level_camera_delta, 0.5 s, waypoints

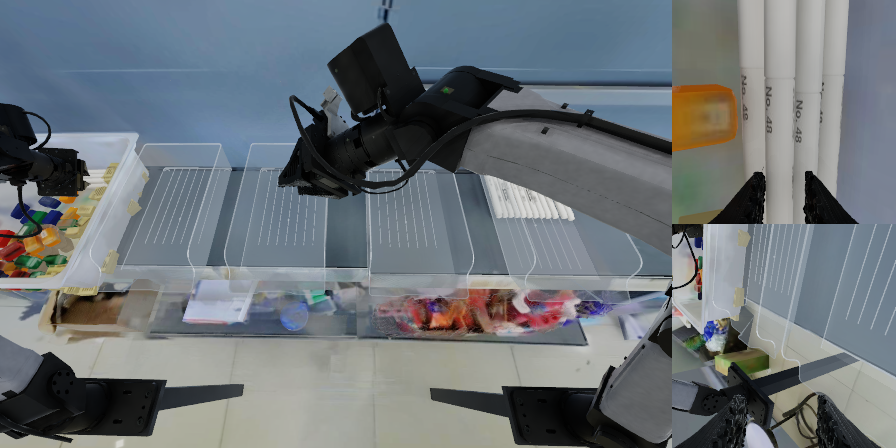R -68 338 260, -77 63 7, 64 76 14, 37. L -619 525 422, -27 85 45, 0 -47 88, 22. Camera 560, -1 87 49, 100 1 0

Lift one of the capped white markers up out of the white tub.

R500501500500500500499 L501504499500501499495
